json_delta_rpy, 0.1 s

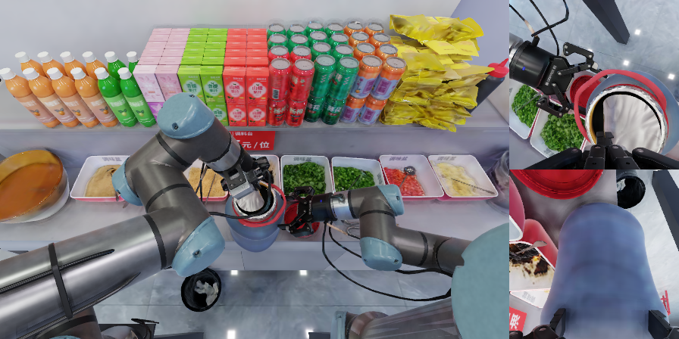R 365 -77 201, 14 80 -58, -98 17 0, 88. L 381 -1 345, 13 -37 -92, -32 87 -39, 2. Camera 73 2 882, 55 0 -83, 0 -100 0

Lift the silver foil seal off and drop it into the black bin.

{"left": {"position": {"x": -6.3, "y": 15.4, "z": 14.3}, "grip": 0.00}}
